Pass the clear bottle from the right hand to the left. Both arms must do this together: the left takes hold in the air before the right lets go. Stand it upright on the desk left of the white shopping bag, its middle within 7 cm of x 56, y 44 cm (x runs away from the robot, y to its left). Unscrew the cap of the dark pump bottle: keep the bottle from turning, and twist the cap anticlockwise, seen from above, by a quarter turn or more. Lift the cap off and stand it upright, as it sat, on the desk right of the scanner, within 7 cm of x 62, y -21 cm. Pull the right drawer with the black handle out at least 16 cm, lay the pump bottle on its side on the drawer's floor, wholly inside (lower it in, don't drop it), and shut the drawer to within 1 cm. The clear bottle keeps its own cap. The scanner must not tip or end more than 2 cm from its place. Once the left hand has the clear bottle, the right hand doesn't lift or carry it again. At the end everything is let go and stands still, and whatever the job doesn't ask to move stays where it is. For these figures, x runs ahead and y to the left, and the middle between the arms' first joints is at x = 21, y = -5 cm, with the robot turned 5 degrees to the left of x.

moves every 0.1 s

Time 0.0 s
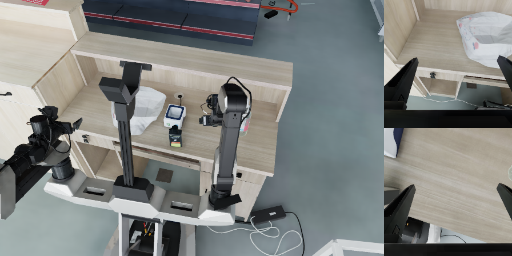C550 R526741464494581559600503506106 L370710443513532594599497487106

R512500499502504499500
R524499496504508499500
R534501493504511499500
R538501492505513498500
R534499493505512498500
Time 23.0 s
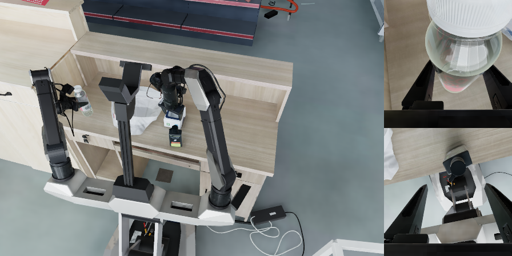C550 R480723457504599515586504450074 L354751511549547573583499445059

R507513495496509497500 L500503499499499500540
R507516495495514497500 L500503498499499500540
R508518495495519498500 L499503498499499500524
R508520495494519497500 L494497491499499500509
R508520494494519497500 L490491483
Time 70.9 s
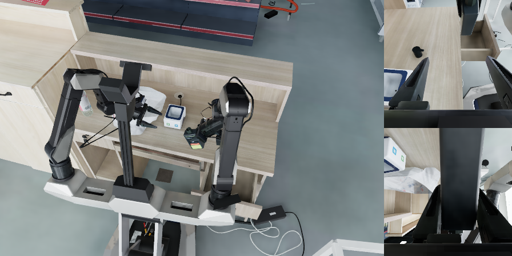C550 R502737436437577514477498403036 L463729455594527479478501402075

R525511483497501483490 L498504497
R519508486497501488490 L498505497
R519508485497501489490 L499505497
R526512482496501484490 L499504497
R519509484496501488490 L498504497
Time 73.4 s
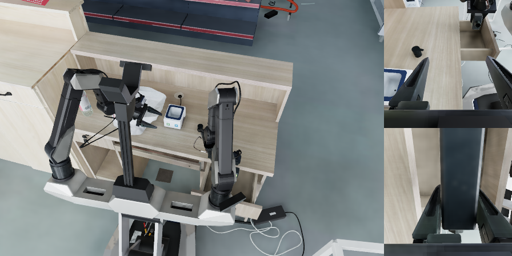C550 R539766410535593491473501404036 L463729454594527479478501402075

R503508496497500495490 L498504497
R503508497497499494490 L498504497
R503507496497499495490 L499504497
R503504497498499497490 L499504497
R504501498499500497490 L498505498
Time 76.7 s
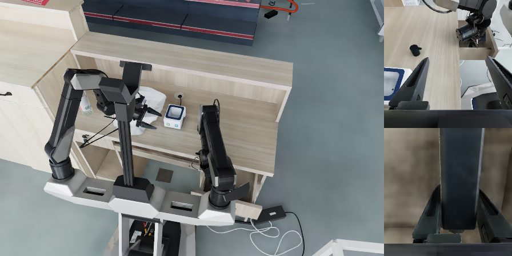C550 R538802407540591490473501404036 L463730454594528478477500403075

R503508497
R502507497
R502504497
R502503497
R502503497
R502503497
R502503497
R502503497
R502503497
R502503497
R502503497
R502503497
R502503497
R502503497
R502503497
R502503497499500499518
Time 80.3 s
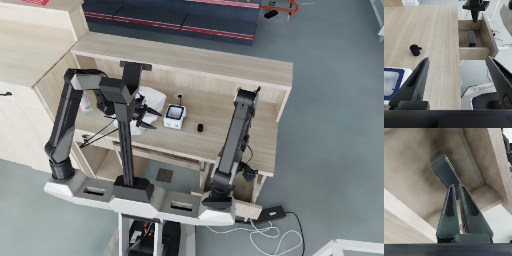C550 R550775402498598480427484433005 L463730454594528478477500403075

R519499484505520506500
R519500482505521506500
R518500482505521507500
R518500482505521507500
R516500481505520507500
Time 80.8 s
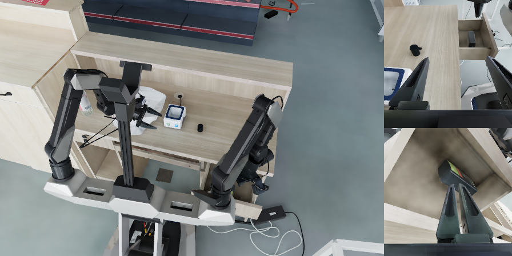C550 R558775395482598495412481457005 L463730454594528478477500403075

R514500479505520508500
R510500475504521509500
R509500473504521509500
R505499472505520510500
R504499472506520510500
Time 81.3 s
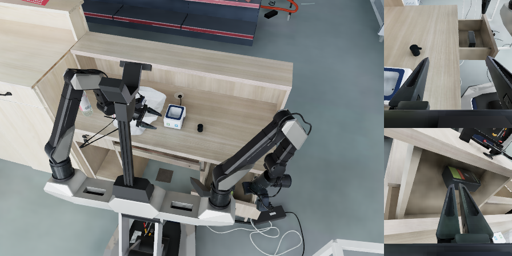C550 R562774384468594512406470482005 L463730454594528478477500403075

R504499472506521510500
R504499472505521510500
R504500472505520510500
R504502473506520510500
R502517480506518509500
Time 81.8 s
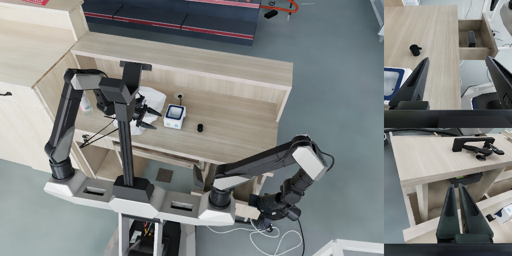C550 R565774371462587532410457508005 L463730454594528478477500403075

R498531487505516508500
R494527495504510507500
R492528498503507506500
R494533500502507505500
R494530501501506505500
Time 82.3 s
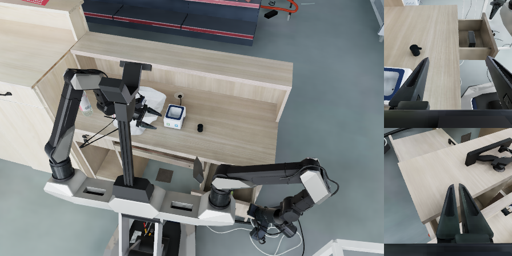C550 R564788369461582542416450520005 L463730454594528478477500403075

R494523511502504505500
R499519519502503504500
R503513527502501503500
R505506532502500502500
R508500538506503503500
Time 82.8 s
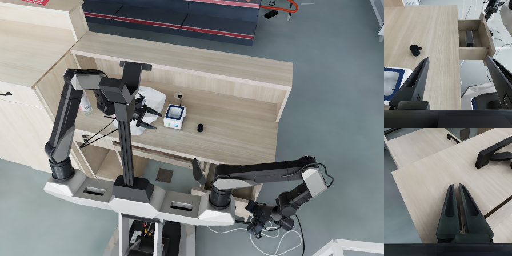C550 R566795379459579546420445524005 L463730454594528478477500403075

R510498542510505504500
R507498534509504504500
R508499533509504504500
R509499535510506505500
R509499535511506505500
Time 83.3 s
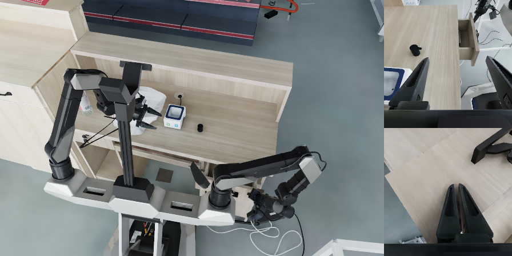C550 R570794396459568561426436522005 L463730454594528478477500403075

R509499536510505504500
R509501536509505505500
R508501533510504504500
R507501530508503502500
R506501525504502501500
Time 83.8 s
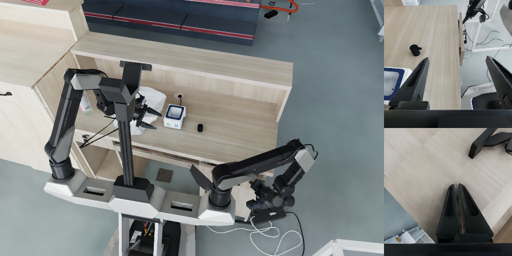C550 R574795411461556573434428520005 L463730454594528478477500403075

R505499520503500500500
R504498518
R504498516
R504498515
R503498510
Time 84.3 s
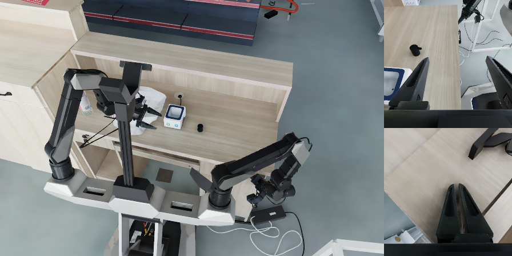C550 R576795418461555574434428519005 L463730454594528478477500403075

R503498508
R503498508
R503498510
R503498511
R503498510
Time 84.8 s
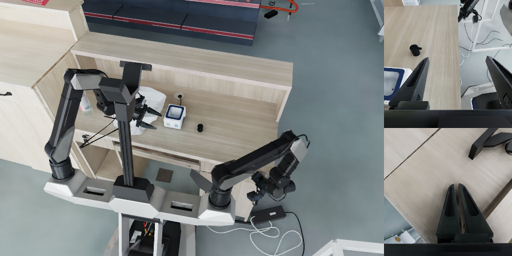C550 R576795421461555574434427520005 L463730454594528478477500403075

R503498508
R503498507502499498500
R503498507503499498500
R503497507503498498500
R503497507503498498500
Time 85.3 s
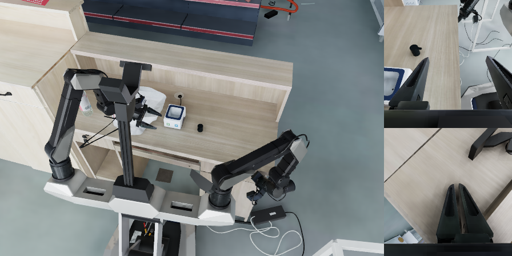C550 R576795421461556573436427522005 L463730454594528478477500403075

R503497507503498498500
R503497507503498498500
R503497507503498498500
R503497507503499498500
R503497507503499498500
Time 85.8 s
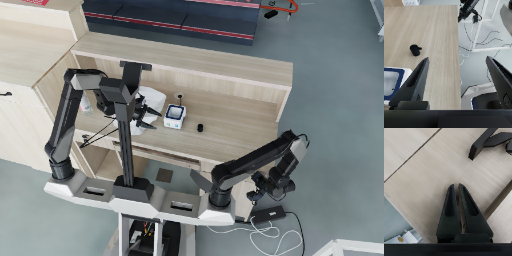C550 R576795421462556573435427522005 L463730454594528478477500403075

R503497507503498498500
R503497507503498498500
R503497507503498498500
R503497507503498498500
R503494499503498498510
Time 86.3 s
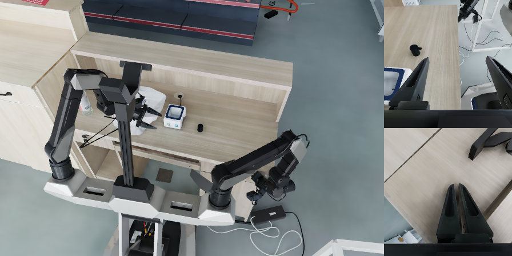C550 R576795421461556573435427520007 L463730454594528478477500403075

R502491491503498498510
R503489482501501500524
R503491477499502501518
R502493478499502501510
R502497487
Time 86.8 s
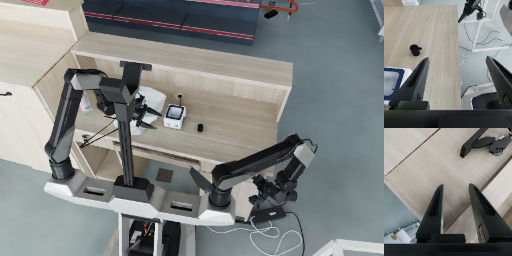C550 R577790414461554575433428517032 L463730454594528478477500403075

R501498489499501501518
R499498489499500500517
R500498488499501501510
R500498489
R500498490
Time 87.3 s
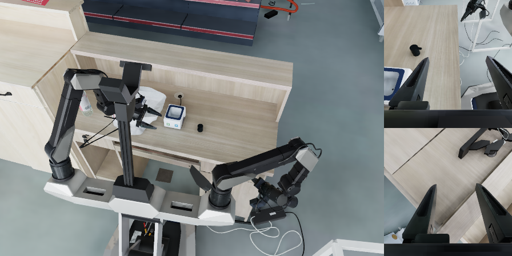C550 R577789410461554574433428517050 L463730454594528478477500403075

R500498491
R499498491
R499499492
R500500495
R500501497
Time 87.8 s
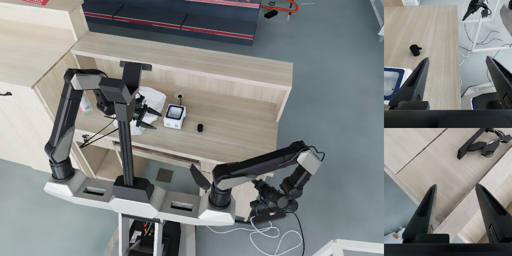C550 R577788407461554574433428517050 L463730454594528478477500403075

R499501498
R499501498
R499501498
R499501498
R499501498
R499501498
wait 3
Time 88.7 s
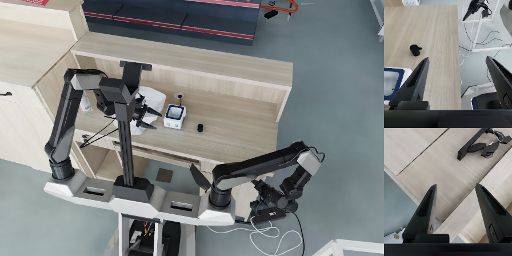C550 R576788407461554574433428518050 L463730454594528478477500403075

hold
hold
hold
hold
hold
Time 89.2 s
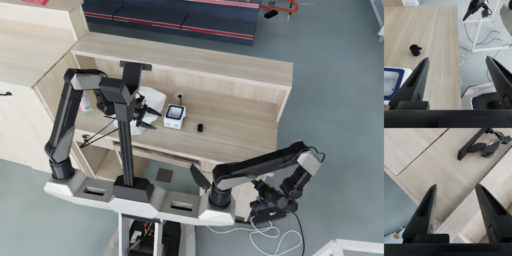C550 R577788407461554574433428518050 L463730454594528478477500403075

hold
hold
hold
hold
hold
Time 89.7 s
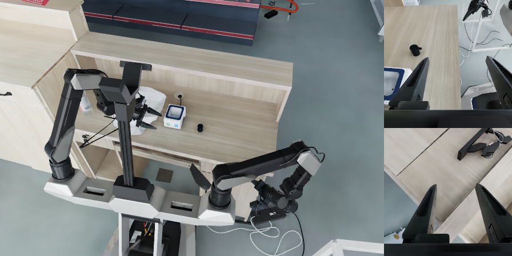C550 R577788407461554574433428518050 L463730454594528478477500403075

done
